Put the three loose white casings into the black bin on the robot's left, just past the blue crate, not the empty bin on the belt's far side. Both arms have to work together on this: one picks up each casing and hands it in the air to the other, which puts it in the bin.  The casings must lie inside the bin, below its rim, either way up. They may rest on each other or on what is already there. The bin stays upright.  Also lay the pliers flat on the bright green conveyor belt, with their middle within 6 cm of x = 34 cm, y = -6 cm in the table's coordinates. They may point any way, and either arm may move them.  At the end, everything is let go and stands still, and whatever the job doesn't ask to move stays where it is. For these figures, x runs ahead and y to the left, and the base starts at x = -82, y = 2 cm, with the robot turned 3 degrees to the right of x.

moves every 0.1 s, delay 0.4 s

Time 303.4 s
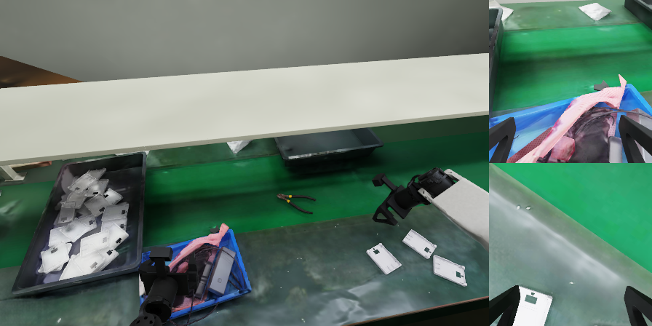C544 R618675368478595523574501567088e646609249 L452657325501538592600500499089e458644167 E500544

R540506484496501496500
R539506485496501496500
R539508485497502496500
R536509485497502497500
R524507489497501498500
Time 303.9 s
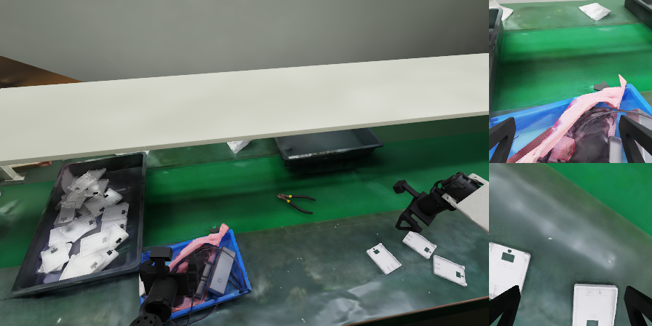C544 R635676361483597518576501565088e651604245 L452657325501538592600500499089e458644167 E500544

R518511492
R514514494
R511515494499500499500
R508513494
R504512497
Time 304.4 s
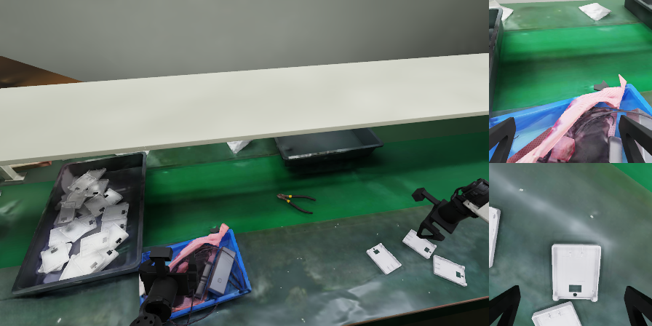C544 R649680355488598514577500564088e654601243 L452657325501538592600500499089e458644167 E500544

R502511498
R501511498
R500510498
R501511498
R501511498
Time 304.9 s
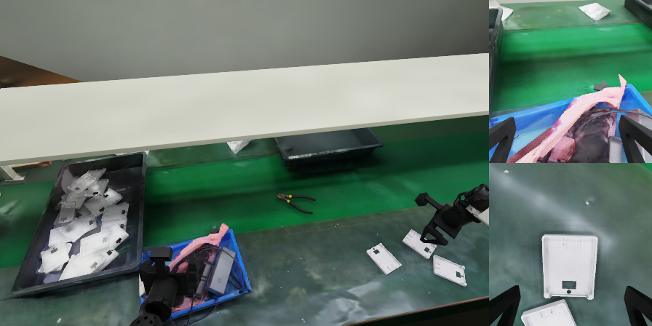C544 R652685354488598514577501564088e653602243 L452657325501538592600500499089e458644167 E500544

R501509498
R501506498
R501504498
R502503498
R502502498e503496500
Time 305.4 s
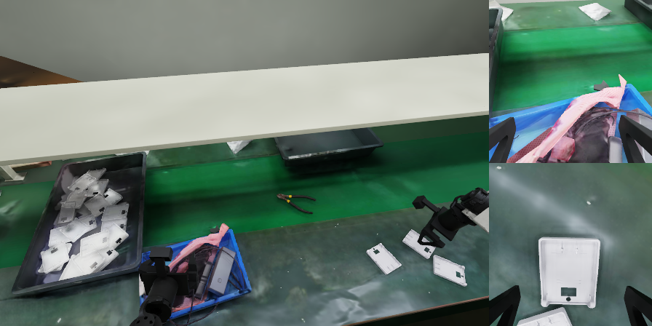C544 R652688354488598513577501564088e652603243 L452657325501538592600500499089e458644167 E500544

R501502498e502496500
hold
R503496502
R502499500
hold
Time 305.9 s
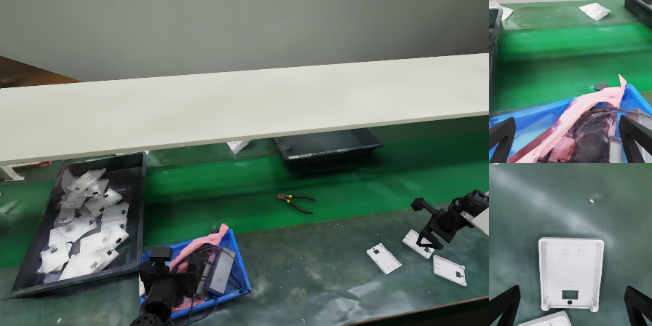C544 R651692352488599512576501565088e652603243 L452657325501538592600500499089e458644167 E500544

hold
hold
hold
hold
hold
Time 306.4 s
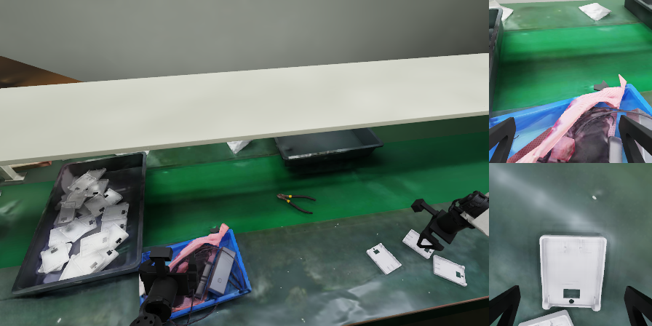C544 R652690353488599512577501564088e652603244 L452657325501538592600500499089e458644167 E500544

hold
R498506503500501500500
R496512506
R496510505
R492512503500501500500
R496511503
R498512502
R498507501
R497506501
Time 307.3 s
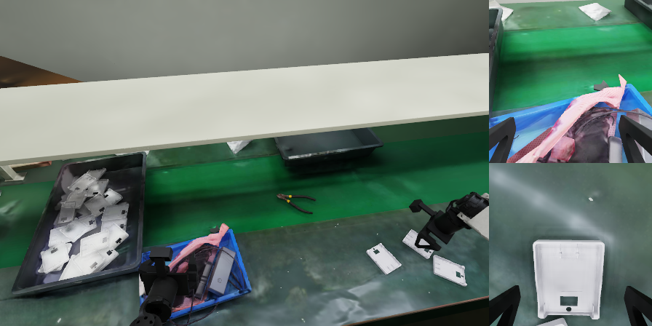C544 R651694355489598513578501563088e650605245 L452657325501538592600500499089e458644167 E500544

R499507500
R499508500
R498509500
R498508500
R498505500500500500460
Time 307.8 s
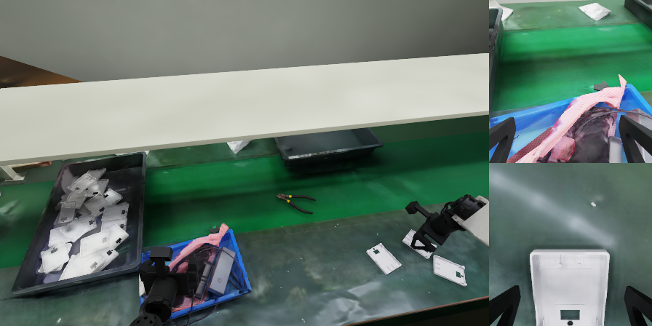C544 R651697355489599513578500562088e648607246 L452657325501538592600500499089e458644167 E500544

R499502500500500500460
R500501500500500500460
R499502500500500500460
R500501500500500500460
R499501500500500500460
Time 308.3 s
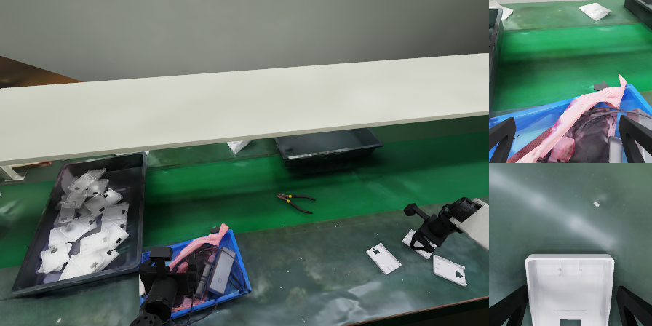C544 R651699355489599513578501562067e647608247 L452657325501538592600500499089e458644167 E500544

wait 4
R499490500 L501496499
R499479500 L501491498
R496471500 L504487497500501498500
R499469499501501501490 L506486497501502497500
R491471496502502505490 L508489497502503493500e493498497
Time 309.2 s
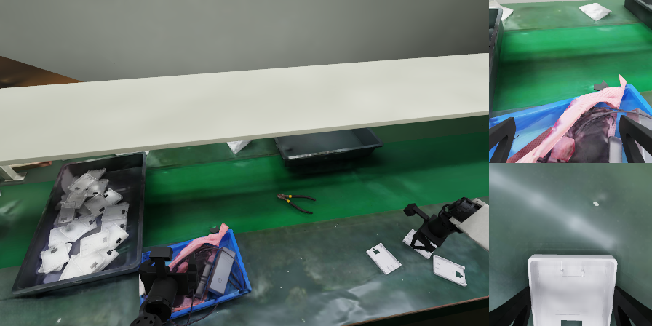C544 R650699355489599513578500562067e648607246 L452657325501538592600500499089e458644166 E500544

R481474493502503508490 L508491497502504491500e491498497
R474480490502504510490 L508493498502506491500
R473483490502504511490 L507492499502506491500
R471484489502504512490 L508492499502506490500
R470486489502503512490 L509493499502506489500
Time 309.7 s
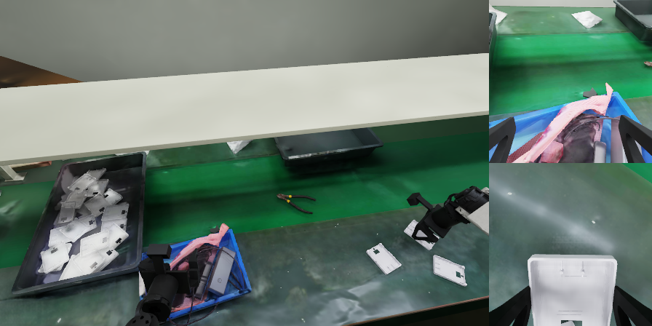C544 R644684356483597517580504560067e652604242 L456651324509536593599490494089e457644166 E500544

R470486489502503511490 L510493499502506489500
R470487490501504511490 L510494500501505490500
R467488489501504512490 L510495501501506490500
R466489490501503513490e503500487 L511496501500506490500e495502504
R463491489500502513490e503499488 L510497501500506490500
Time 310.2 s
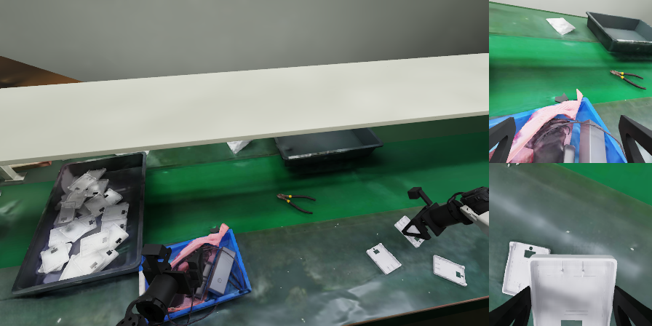C544 R629675354465590524582517555067e654604235 L461647324526530592595473482089e455644166 E500544

R466488490501502512490 L511496501500507490500
R470485493502503512490 L511498501500507490500
R466487492501503513490 L510497502500506490500
R463491490500503513490e498505491 L511497502499507490500
R461492489499502514490e499503491 L511498503499507490500
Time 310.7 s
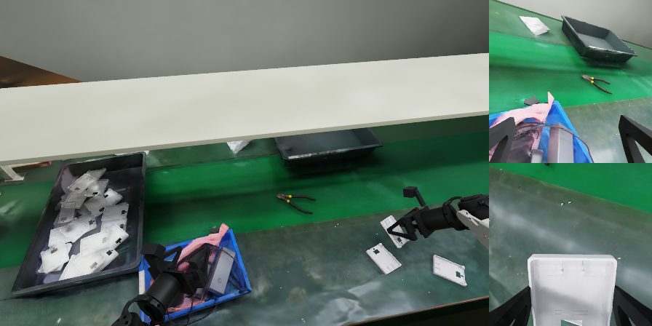C544 R613667351448580530580533551067e654607229 L468644323541523588585456472089e454644167 E500544

R465489491500501513490 L510498503499507491500
R470485495501502512490 L510498503499507491500
R466486495501502513490e497506493 L511498502498507491500
R461490491500502514490e498504494 L511498503498507490500
R464491491499501513490 L511498503498508490500e489504512
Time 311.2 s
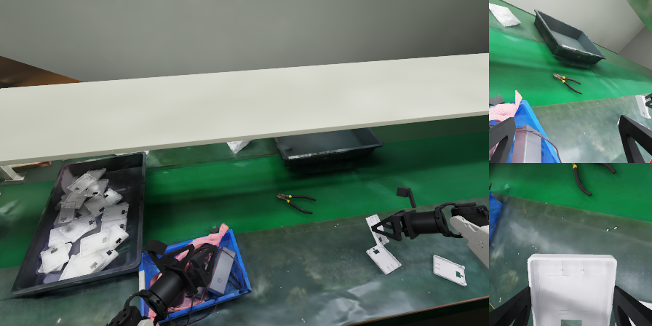C544 R597661348433566534573550547067e652610224 L474643324555515582572441463089e454646171 E500544

R467486494500501513490 L511498503498508491500e486503512
R465486495501502513490 L512499502498509492500
R462488492500501514490e494508496 L513498502498509492500
R463490491499500514490e496505498 L513499503498509491500
R467489493500500512490 L513498503498508491500e483502514
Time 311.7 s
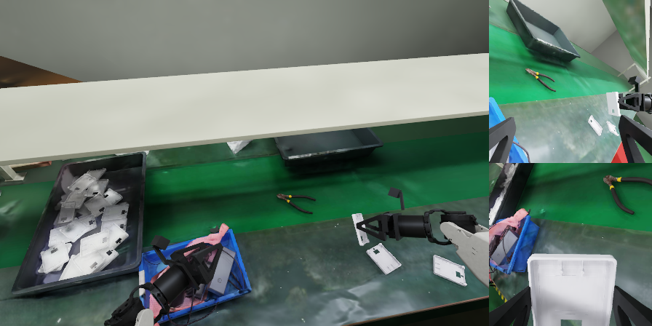C544 R580654346421549538562565545067e649615221 L479642324567507574555429457089e452648176 E500544

R469483499501501513490 L512499503497508492500e478502514
R464484496500501514490 L512500502497509493500
R462488494499500514490e486513500 L510500503497509493500
R462488493500499514490e487512501 L511498504497509492500e479501518
R465489494500499513490 L514498503497510492500e472500519
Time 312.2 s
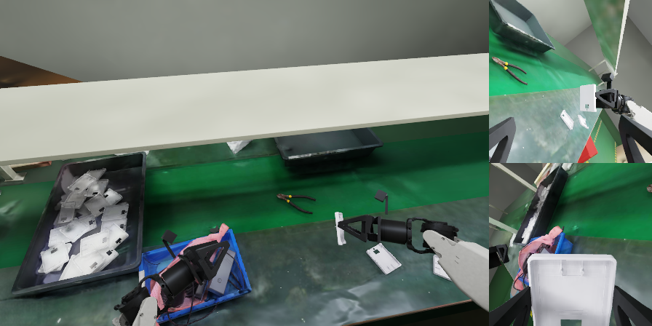C544 R564648344413529540546577544067e644621219 L486641325578497563536419453089e446649182 E500544

R467483499501500514490 L510500503497510494500
R463483497500499515490 L507500505497509495500
R463485497500499514490 L511498505496510493500e475498523
R463485497500498514490 L514497504496510493500e469496525
R464485498500498514490 L511499505497510495500
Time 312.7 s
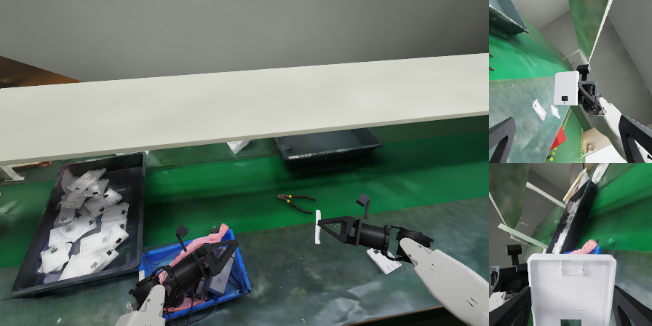C544 R546644341409509540527586543067e635629219 L492641326586490550517413453089e436649190 E500544

R479489500500499509490 L502499507499505498500
R482492501500500506490 L507497506e480495515
R482493500500499506490 L512497503e477494513
R480491501500499506490 L510500503500502501500
R485493500500499504490 L500497506
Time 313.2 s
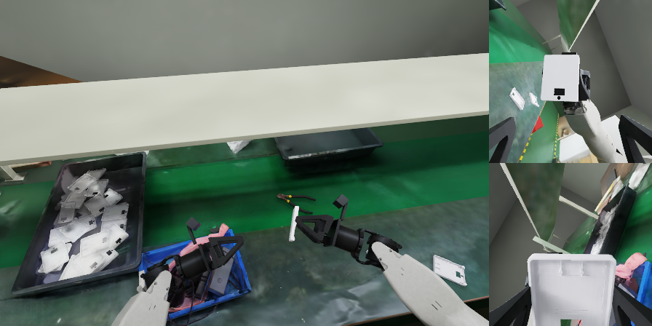C544 R529638339408489537507590542067e623638220 L496640328591483538501410457089e427649199 E500544

R489494500 L503496505e485495510
R491495501 L504498503e481493509
R491494502 L503501502
R491493502 L499499505
R491494501 L502498503
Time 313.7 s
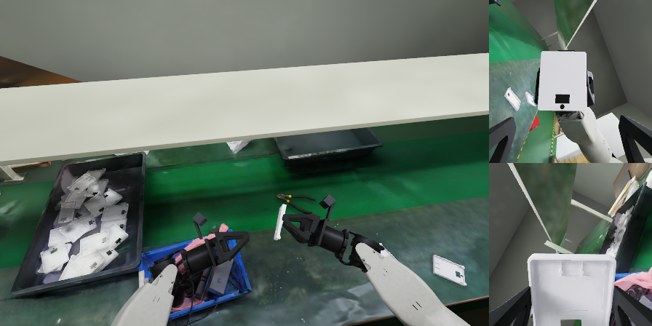C544 R521637339408484536500591542067e617641221 L501638329591481537498410457089e422647204 E500544

R492495501 L503499502e487495507
R493495501 L503499503e485494508
R493494500 L501500502
R495495500 L497499505
R498496500 L500499502
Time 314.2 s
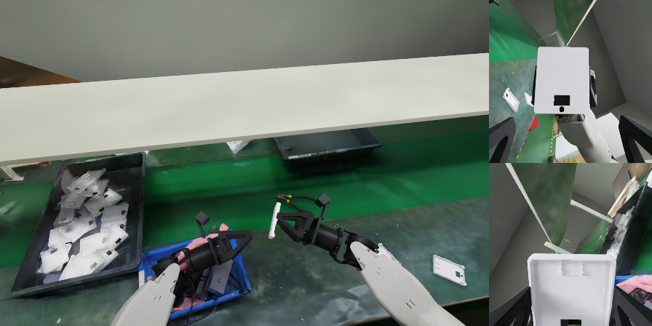C544 R518636340408484537501591542067e615642222 L503638329591481537498409458089e418646207 E500544

R500498500
R500498500
R500498500
hold
L508499505
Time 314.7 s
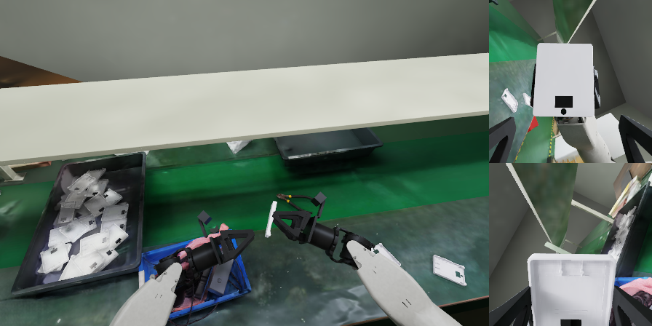C544 R516635340409483537500591542067e614643223 L504639329592482536499409458089e415645209 E500544

L516499508
L522498510
L524496509
L520496509e508503513
L517495507e504501512
L511497505
L507498504
